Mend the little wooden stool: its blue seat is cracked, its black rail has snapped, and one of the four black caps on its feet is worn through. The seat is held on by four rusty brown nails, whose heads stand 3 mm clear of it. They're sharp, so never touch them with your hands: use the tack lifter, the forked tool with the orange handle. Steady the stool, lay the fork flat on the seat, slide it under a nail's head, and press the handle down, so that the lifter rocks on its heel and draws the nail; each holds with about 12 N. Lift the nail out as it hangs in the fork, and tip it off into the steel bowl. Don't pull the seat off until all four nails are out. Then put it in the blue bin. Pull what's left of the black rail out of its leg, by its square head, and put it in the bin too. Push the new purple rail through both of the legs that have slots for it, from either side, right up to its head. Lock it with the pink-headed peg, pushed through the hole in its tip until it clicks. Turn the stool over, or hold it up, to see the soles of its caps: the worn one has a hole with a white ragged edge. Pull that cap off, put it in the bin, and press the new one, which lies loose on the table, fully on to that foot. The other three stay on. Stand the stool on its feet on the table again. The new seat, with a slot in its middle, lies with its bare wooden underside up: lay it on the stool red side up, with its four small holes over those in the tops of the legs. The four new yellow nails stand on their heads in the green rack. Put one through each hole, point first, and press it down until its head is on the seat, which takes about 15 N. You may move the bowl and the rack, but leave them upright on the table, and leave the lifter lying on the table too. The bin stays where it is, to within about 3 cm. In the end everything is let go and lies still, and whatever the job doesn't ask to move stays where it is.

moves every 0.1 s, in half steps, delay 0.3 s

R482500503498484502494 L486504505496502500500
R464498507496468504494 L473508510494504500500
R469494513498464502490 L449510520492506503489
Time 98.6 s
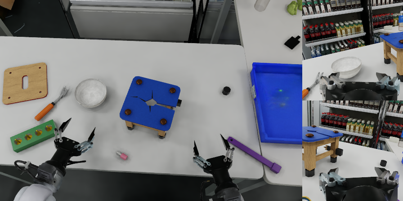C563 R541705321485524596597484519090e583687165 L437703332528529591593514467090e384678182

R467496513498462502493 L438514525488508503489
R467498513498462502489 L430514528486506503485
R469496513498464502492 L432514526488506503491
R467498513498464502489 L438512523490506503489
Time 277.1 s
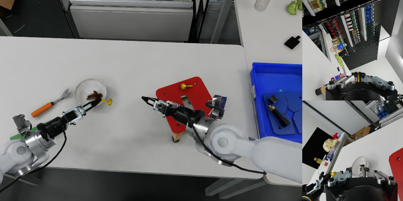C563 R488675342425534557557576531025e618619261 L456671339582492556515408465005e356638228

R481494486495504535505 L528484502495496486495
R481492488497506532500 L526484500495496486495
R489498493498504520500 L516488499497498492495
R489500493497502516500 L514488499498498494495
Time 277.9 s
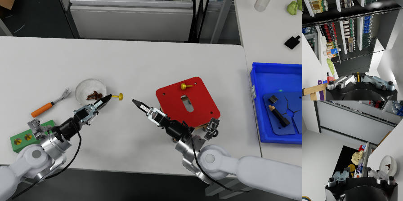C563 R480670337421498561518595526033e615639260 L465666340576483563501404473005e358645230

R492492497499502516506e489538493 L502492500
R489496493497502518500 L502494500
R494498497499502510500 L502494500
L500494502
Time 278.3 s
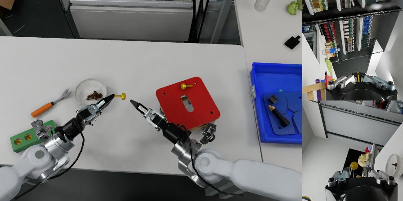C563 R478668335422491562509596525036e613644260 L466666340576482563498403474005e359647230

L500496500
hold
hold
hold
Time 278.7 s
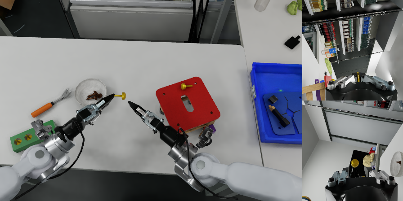C563 R477668334423487562503597524038e612648259 L467665340576482563498404474005e359647230

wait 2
R515504493
R529508484500500496500
R544516492500500480505
R546516502501498466505
R553510512503498462509
R551510510501498464506
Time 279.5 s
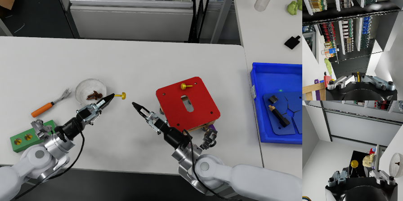C563 R480668334423487563504597525038e614647257 L467665340576481563498404474005e359647230

R551512510501498464509e533458465
R551510510503498462506e529464466
R553506514503500464509
R551504512503498464506
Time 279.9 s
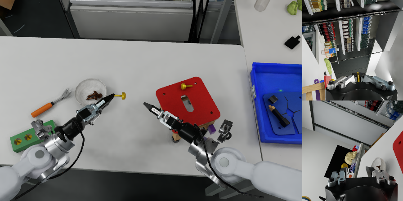C563 R491673335422509561531591526048e622635252 L467665340576481563498404474005e359647230

R551512510503498462508
R553512512503498462506
R553512510503498464508
R553510512503500464506
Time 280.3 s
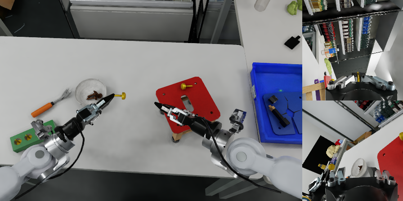C563 R501676338426529561555579528058e627627246 L467665340576481563498404474005e359647230

R553512510501500462508
R551510510503498462506e505488490
R553510512503498464509e503492492
R553510512503500464506
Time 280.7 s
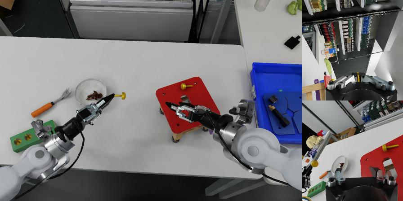C563 R511679340436547561574561530067e629621243 L467665340576481563498404474005e359647230

R553508514503500464508
R551510512501498464506
R551512512501498462509
R551512512503498462506
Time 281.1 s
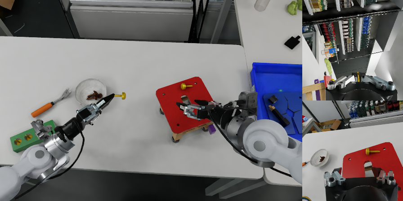C563 R522682342451562561587538532076e629618243 L467665340576481563498404474005e359647230

R529508506502498478500
R525510506501500482506
R533514507500500476505
R529512508500498478500
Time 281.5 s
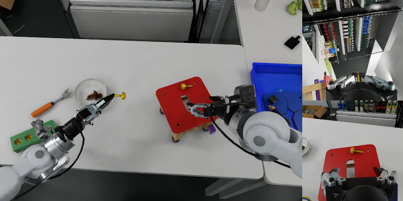C563 R532684345467571562593515534085e628615245 L467665340576481563498404474005e359647230

R517514509501498488500
R507518507
R502520506e491480515
R500518504498500498500e489476517
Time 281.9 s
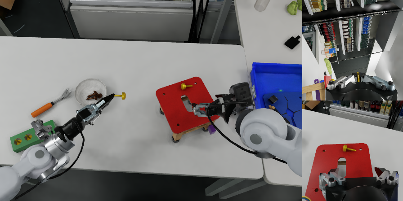C563 R537686346475575562594502534090e627613247 L467665340576481563498404474005e359647230

R504514506
R502516506
R502516506500502498500
R502512502
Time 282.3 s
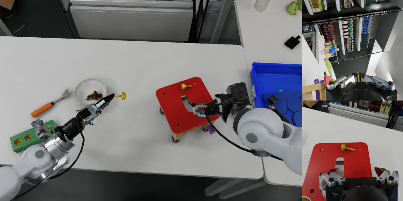C563 R537689348477575562594500535090e626611249 L467665340576481563498404474005e359647230

R502506500e497490506
R504504500e496488502
hold
hold
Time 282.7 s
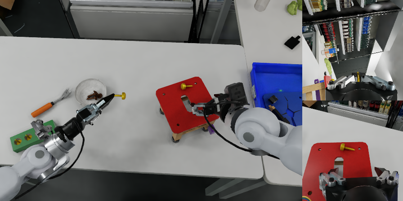C563 R537691349478575562594500534090e625611251 L467665340576481563498404474005e359647230

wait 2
R498512504
R495520512
R497518510
R499516508500498500500
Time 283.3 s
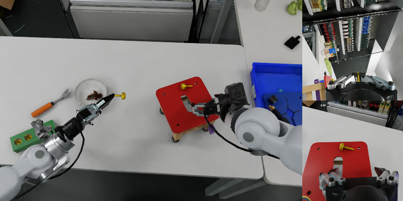C563 R537691349478575562594499534090e624609251 L467665340576481563498404474005e359647230

R497516510
R499516508e491490513
R498512506e491488511
R500504504500500500460
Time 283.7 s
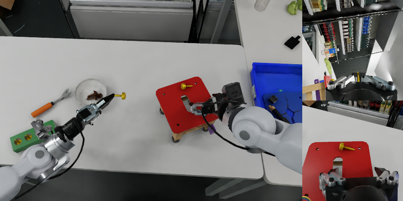C563 R536694351477575562594500535090e623610253 L467665340576481563498404474005e359647230

R500502502500500500460
R500500502500500500460
R500500500500500500460
R502500498500500500460
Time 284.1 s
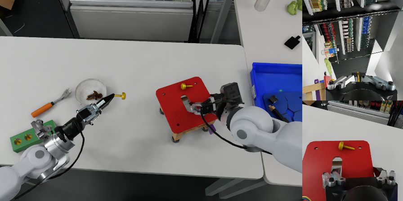C563 R536696352477575562594500535078e622609255 L467665340576481563498404474005e359647230

R503500494500500500460e500488498
R505500492e502486496
R505500492
R503500492
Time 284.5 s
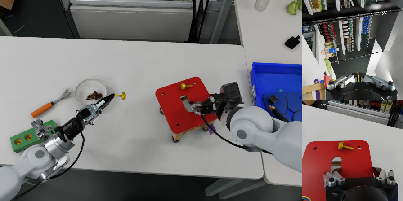C563 R536696352477575562594500535076e622609255 L467665340576481563498404474005e359647230

R503500492
R503500494
hold
hold
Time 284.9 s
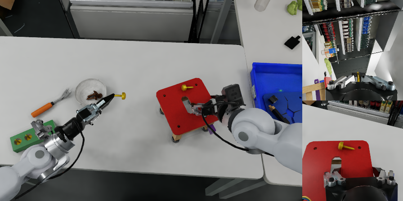C563 R537696351477575562594500535076e622607254 L467665340576481563498404474005e359647230

hold
R504500500
R506500500500502500490
R506500500
hold
R500500500500502500514
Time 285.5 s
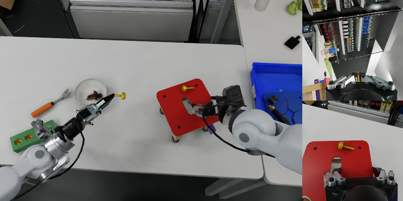C563 R537696350477575562594500535076e622607254 L467665340576481563498404474005e359647230

R500500500500502500512
R498500500500500500511
hold
R500490496
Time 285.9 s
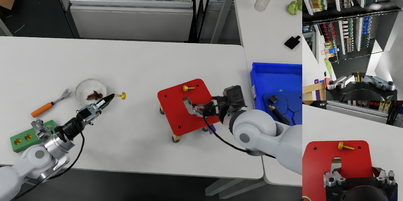C563 R538696350478575562594500534081e623607254 L467665340576481563498404474005e359647230

R501480492
R507452487
R507430483
R498442496502486496500
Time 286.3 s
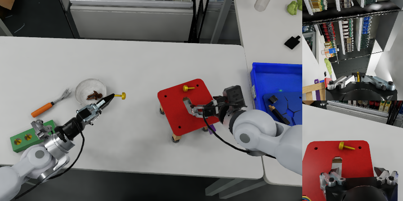C563 R538696349478575562594500534087e623607253 L467665340576481563498404474005e359647230

R490468505501472490500
R493486515501470488500e487462507
R491494517501468486500e479454516
R495496516501466484500
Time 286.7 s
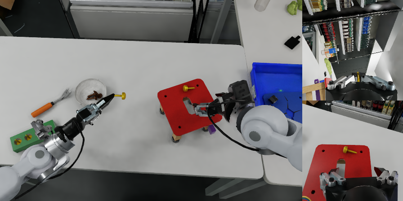C563 R537686347475576560591498541087e625603249 L467665340576481563498404474005e359647230

R495496516499468484500
R493496517497470484495e464448527
R493496517497470484495e454436532
R497494518495470482490
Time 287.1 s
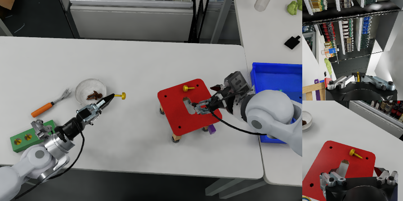C563 R534685349468579552577490563087e621596252 L467665340576481563498404474005e359647230

R497494518493470483493
R494494521493470483490
R494494521493470483493e423440540
R492494521495470482490e415440539
